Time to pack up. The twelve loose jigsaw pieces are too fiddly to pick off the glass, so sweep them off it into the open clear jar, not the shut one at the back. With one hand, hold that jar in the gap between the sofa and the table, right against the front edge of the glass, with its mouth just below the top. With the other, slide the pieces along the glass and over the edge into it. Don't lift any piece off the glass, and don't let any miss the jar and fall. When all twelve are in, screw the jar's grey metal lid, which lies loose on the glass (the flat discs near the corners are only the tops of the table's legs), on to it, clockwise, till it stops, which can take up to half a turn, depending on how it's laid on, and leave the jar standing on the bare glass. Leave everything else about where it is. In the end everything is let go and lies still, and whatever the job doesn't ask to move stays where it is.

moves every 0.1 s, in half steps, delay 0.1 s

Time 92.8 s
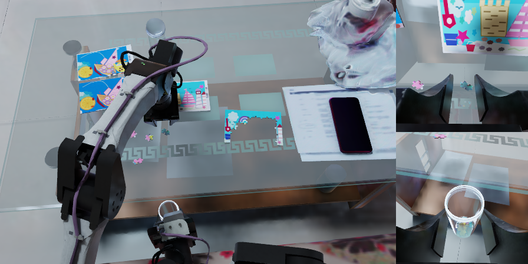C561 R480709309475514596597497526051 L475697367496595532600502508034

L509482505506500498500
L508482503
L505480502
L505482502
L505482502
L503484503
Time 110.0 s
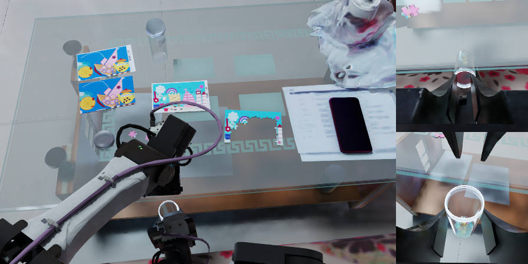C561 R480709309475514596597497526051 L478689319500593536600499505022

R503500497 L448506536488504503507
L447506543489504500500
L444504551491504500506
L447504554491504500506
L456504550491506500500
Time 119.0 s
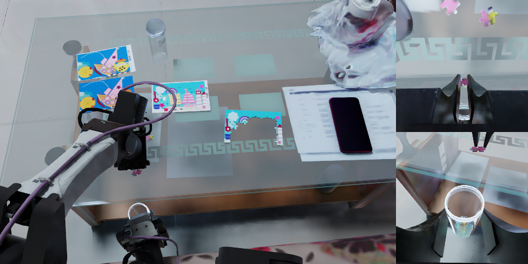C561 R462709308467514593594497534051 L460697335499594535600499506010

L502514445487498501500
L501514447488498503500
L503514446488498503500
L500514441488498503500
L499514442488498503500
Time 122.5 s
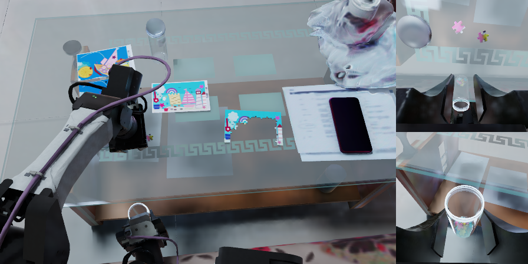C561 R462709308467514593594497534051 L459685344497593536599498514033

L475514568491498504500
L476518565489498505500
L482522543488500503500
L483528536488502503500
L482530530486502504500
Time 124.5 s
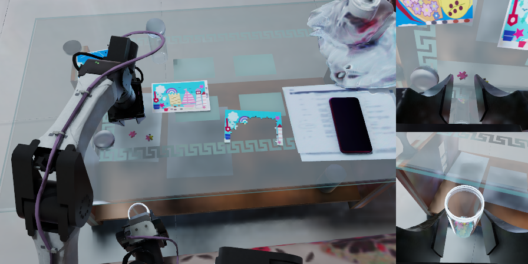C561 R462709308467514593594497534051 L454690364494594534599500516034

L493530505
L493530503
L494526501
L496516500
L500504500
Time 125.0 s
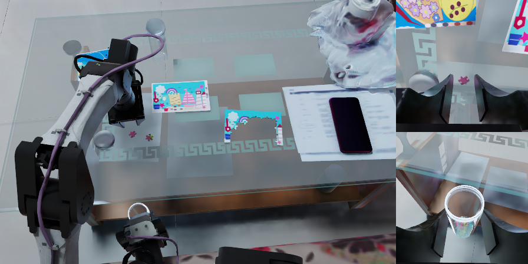C561 R462709308467514593594497534051 L453694365494594532599501516034

hold
hold
L502504499500500500475
R501500502 L502510499500500500475
L502514499500500500485
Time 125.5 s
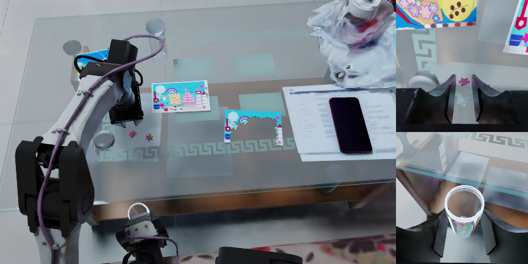C561 R462709308467514593594497534051 L453694365494594532599501516018

L502514499
L502514499
L502514499
L502514499
L504512498
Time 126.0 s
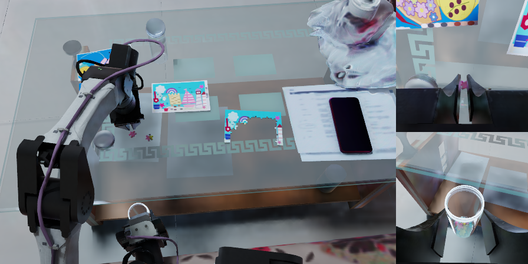C561 R462709308467514593594497534051 L453697364494595532599501516010

L504514494
L504516489
L505516481
L506516473
L507518462
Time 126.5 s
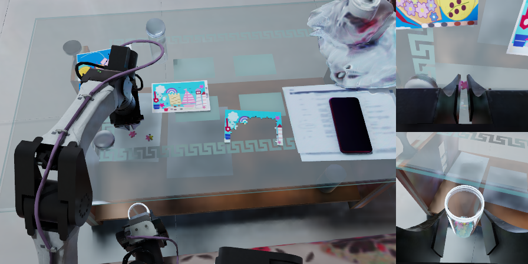C561 R462709308467514593594497534051 L453697364495594535599500516010

L510518452492500501500
L510518443489500500500
L508518433486498502500
L510518424481500502500
L513518414479500502500
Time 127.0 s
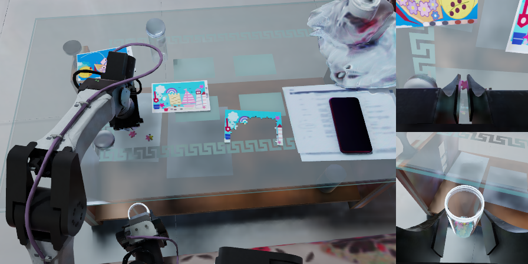C561 R462709308467514593594497534051 L453697363495591541599498516010

L514518411477498501500
L515518409477498501500
L515518409477498501500
L514518407477498501500
L514518407477498501500
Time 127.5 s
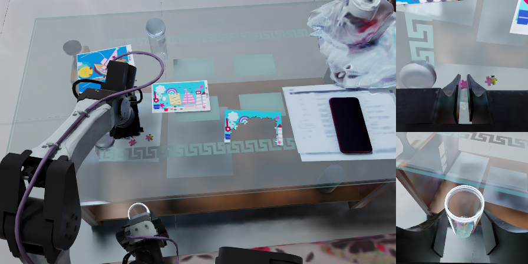C561 R462709308467514593594497534051 L454697357496591541599498515010

L514518407477498501500
L514518407477498501500
L514516407477498501500
L514516407477498501500
L514516407477498501500
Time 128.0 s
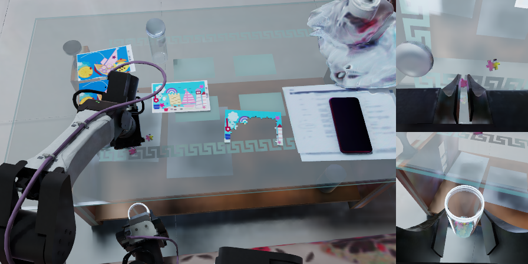C561 R462709308467514593594497534051 L455697350496592540599498515010

L514516407477498501500
L513516405477498501500
L511514406477498501500
L511514404477498501500
L511514404477498501500
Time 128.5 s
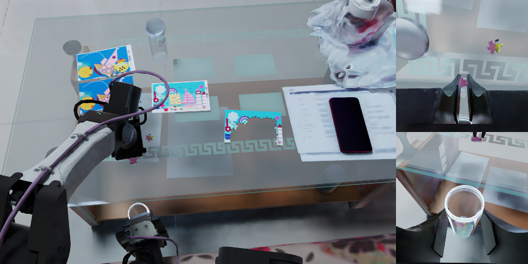C561 R462709308467514593594497534051 L457697343496592540599498515010

L511514404477498501500
L511514404477498503500
L509514405477498503500
L509514405477498501500
L507514405477498501500
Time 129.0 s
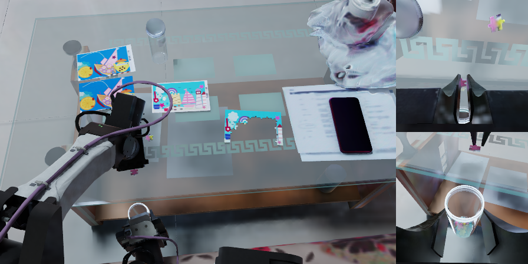C561 R462709308467514593594497534051 L459697335496592539599498515010

L507514405477498501500
L506514404477498503500
L505514402477498501500
L505514402475496502500
L503514403475496502500
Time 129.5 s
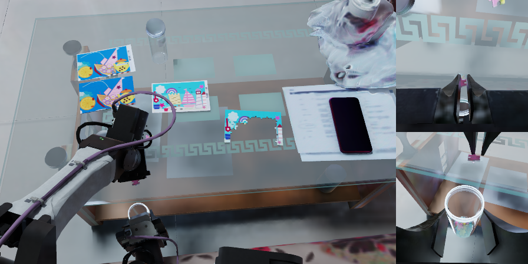C561 R462709308467514593594497534051 L460697329497592539599497514010

L503512403476496504500
L502514399476496504500
L502512399476496504500
L499510402476496504500
L497508408477496503500
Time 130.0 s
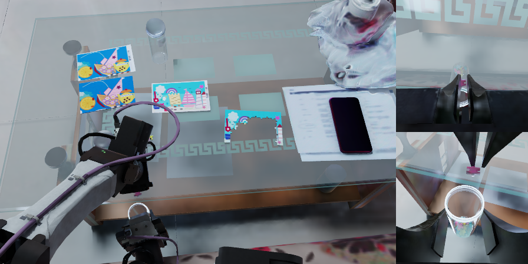C561 R462709308467514593594497534051 L462697322497592538599497515010

L495504413477496503500
L496502415477496503500
L495500424480498504500
L496500430480498504500
L493498438482496504500
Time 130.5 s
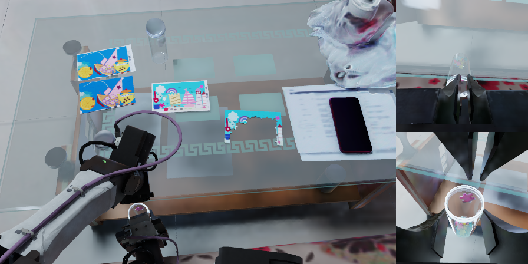C561 R462709308467514593594497534051 L463697316497593536599498515010

L492494447484496503500
L495486459488496503500
L498478470494498501500
L499470478
L503460486
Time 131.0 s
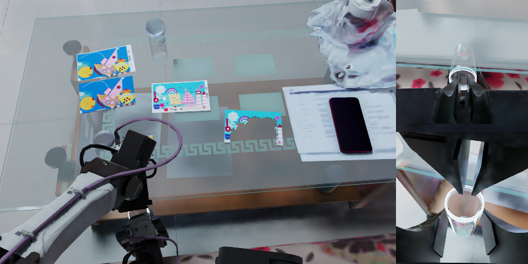C561 R462709308467514593594497534051 L462698310496596528599500515010

L501452502500498500505
L502444519502498499505
L504442550506502498509
L504450568504506498506
L500466559501508502500
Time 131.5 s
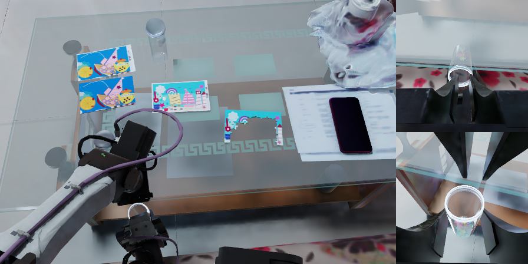C561 R462709308467514593594497534051 L463693315497595530599499514018

L500474559499512503506
L503472562499516503505
L504470568501516502500
L506470574501518502505
L505472572501520502505
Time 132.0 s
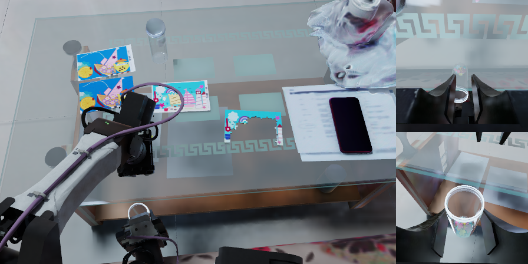C561 R462709308467514593594497534051 L464691330498595532600499508026

L505474567499518503500
L504474570499518503505
L504474570499518503505
L504474564498516501500
L503480557498514501500
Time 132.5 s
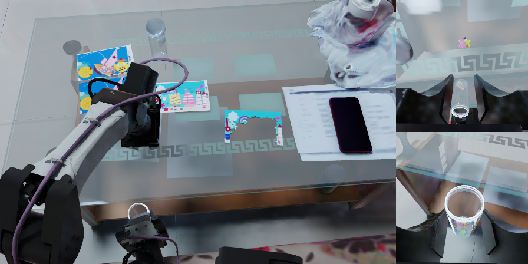C561 R462709308467514593594497534051 L465689348501594535600500497034

L503484553496510502500
L503490551496508502500
L502494545494504502500
L500494524494502501500
L498494516494500501500
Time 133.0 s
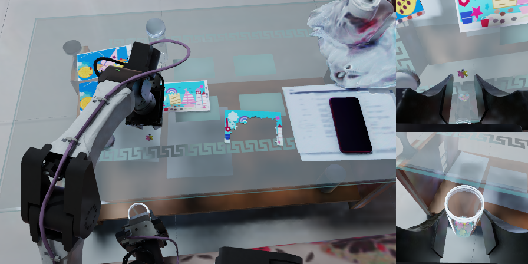C561 R462709308467514593594497534051 L467690361503593536600500492034

L498496510494500501500
L500494511
L499500503
L499502492
L498502490
